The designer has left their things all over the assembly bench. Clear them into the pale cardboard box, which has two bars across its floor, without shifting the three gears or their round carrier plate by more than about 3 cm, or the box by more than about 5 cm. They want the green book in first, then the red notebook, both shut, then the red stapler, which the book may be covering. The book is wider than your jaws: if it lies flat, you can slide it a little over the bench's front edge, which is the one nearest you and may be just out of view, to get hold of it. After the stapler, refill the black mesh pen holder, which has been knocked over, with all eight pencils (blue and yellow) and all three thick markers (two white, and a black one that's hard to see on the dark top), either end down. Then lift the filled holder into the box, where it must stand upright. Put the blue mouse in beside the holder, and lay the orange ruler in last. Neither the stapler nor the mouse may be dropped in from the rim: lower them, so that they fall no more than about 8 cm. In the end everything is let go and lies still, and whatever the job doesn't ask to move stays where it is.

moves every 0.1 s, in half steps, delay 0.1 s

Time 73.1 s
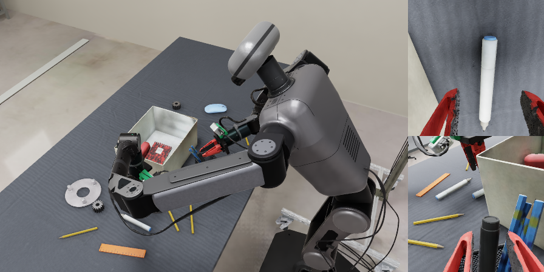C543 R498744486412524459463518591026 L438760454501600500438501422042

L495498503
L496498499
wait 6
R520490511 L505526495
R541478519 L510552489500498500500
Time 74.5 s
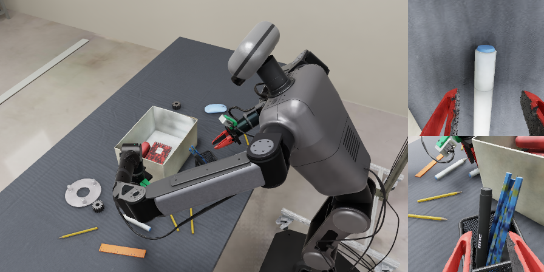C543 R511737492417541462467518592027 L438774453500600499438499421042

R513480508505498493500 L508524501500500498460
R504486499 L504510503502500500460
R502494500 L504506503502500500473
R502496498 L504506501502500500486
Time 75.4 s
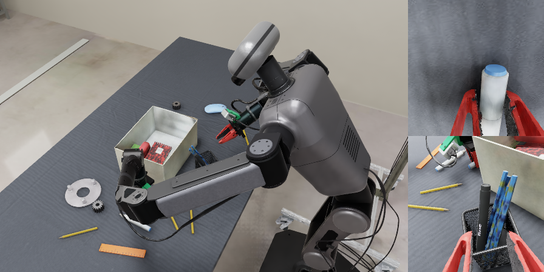C543 R513734493420547463467517593027 L439778453500600499438500421016

L502504500
L502504498
L504504501
L504504501
L502504500
R509506510509490497509 L504480501
R515514519517478495509 L504456501
R525526545532460489505 L520424501509482495490
R536538565543446485500 L526402500517462493490
R536544591549442484500 L545404499528442488490
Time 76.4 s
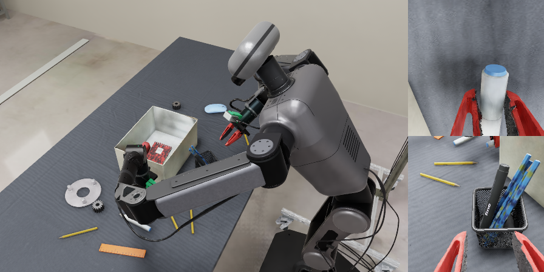C543 R518736493431554452449509585035 L443773454503600502443503418016

R539550598549442484500 L557416497533428485490
R544550603547442484500 L568424495535424482490
R552552604547442484500 L568428493535424482490
R556552613547442484500 L567428499534426477490
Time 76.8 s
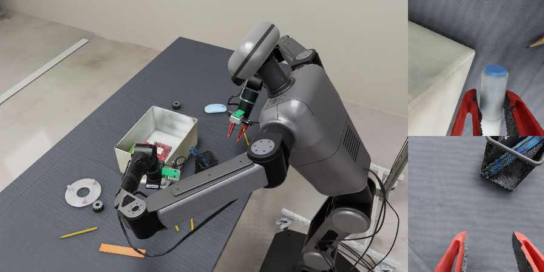C543 R530747511467580450411490544035 L458756458507595531498531405016

R562556616548440482500 L566430505535428473490
R555550606541446483500 L562432516534430469490
R550542591537454484500 L563434521534434465490
R534528564526470488500 L560436530535436459490
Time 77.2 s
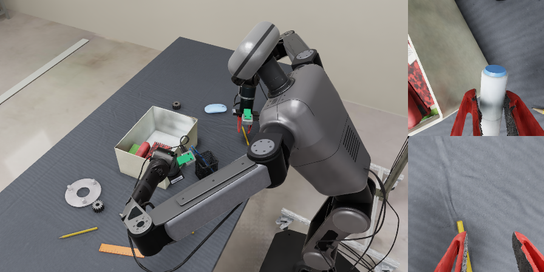C543 R542757532494595469400493498035 L471743462502582557555546430016

R523520542516480490500 L559440536536440455490
R513512522509492495500 L554442543536444453490
R506506511 L555442548538446452490
R503504505 L554442552538446452490
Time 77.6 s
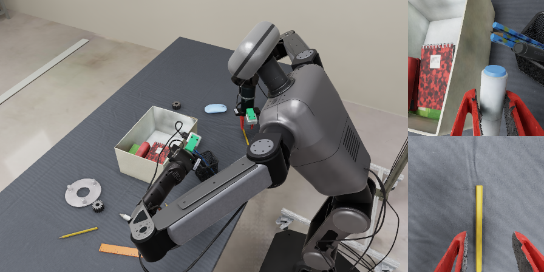C543 R546759539501598479401498484035 L482730471495564577592533478016

R503504507 L558444554538448452490
R503504507 L549452561544448457490
R503504507 L542462566547446461490
R501502504 L530490564548450469490
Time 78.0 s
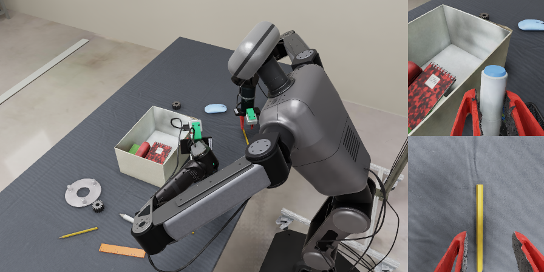C543 R546759539501598479401498484035 L487720480479545587598505521016

L524508563546458479490
L524548540527472484490
L529572521512486488490
L528582503503494492490
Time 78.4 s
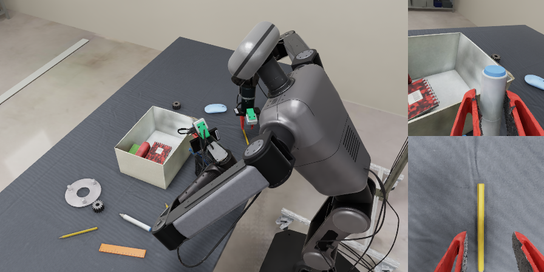C543 R546760539502598480401498485035 L490721491456521587585480548016

L525588494497496495490
L524590490494498497490
L522588489
L514572490
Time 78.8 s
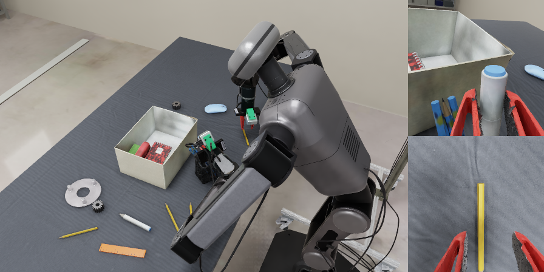C543 R546760539502598480401499485035 L496735491455520587584477549016

L510558489
L501530494498498500514
L497514495498498500513
L492504499498498502511
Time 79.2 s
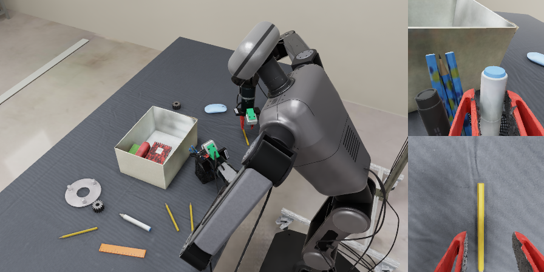C543 R546760539502598480401499485035 L499744490455521587584477549022

L492504499
L492502499
L490502498
L492502499
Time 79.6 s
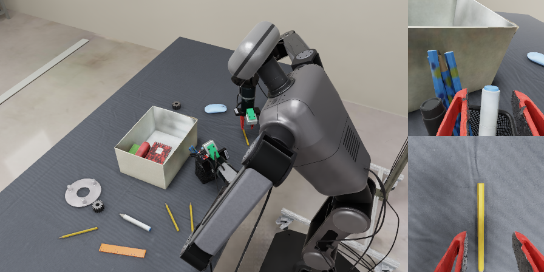C543 R546760539502598480401499485035 L499744490455521587584477549028

L494502499
L496500499
hold
hold
hold
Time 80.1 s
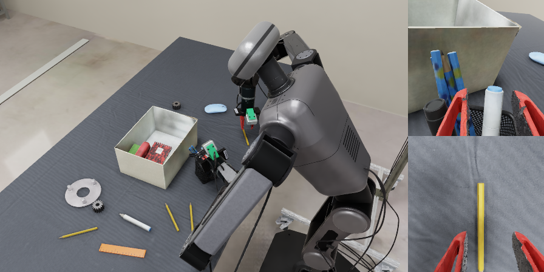C543 R546760539502598480401499485035 L498744490454522586584477550028

hold
R505528495 L512488478
R510554489498500498500 L521478457498502500500
R513580480 L530462430482512489500
R509592473 L531452414464520482500
R508570475 L513446433472520487500
